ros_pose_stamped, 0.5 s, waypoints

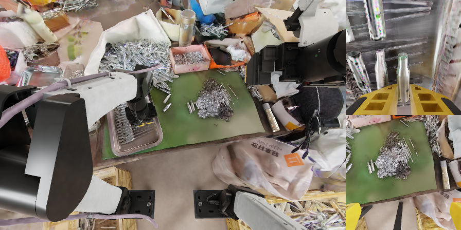R 271 -221 306, 48 -3 -88, -2 -100 2, 94. L 280 115 24, -2 0 -100, 30 -95 -1, 11. Camera 56 7 550, 44 0 -90, 0 -100 0
right_pose: {position: {x: 0.2714, y: -0.2214, z: 0.3055}, orientation: {x: 0.969, y: -0.010, z: 0.246, w: 0.011}}
right_gripper: {position: 0.0940}
left_pose: {position: {x: 0.2799, y: 0.1153, z: 0.0242}, orientation: {x: -0.988, y: -0.152, z: 0.009, w: 0.004}}
left_gripper: {position: 0.0113}

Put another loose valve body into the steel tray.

right_pose: {position: {x: 0.2716, y: -0.2214, z: 0.3058}, orientation: {x: 0.969, y: -0.010, z: 0.247, w: 0.011}}
left_pose: {position: {x: 0.2820, y: 0.1151, z: 0.0254}, orientation: {x: -0.988, y: -0.152, z: 0.006, w: 0.003}}
left_gripper: {position: 0.0094}
